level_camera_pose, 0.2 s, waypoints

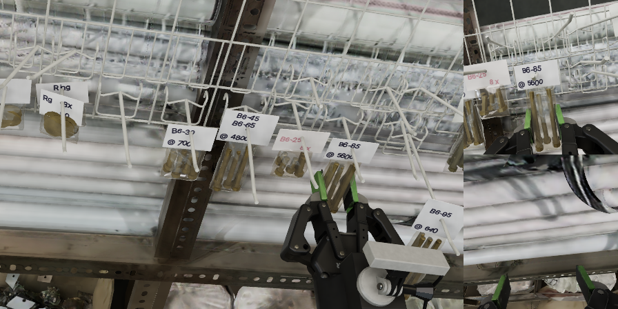R 643 775 712, -12 57 81, 99 2 14, 88. L 278 636 631, -15 -22 96, 99 2 16, 32. Camera 1454, 18 69 70, 97 -25 0
R661694428488557581599502514088 L569659408485478596599502516032

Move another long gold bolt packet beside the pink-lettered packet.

L569660408485478596599502516045
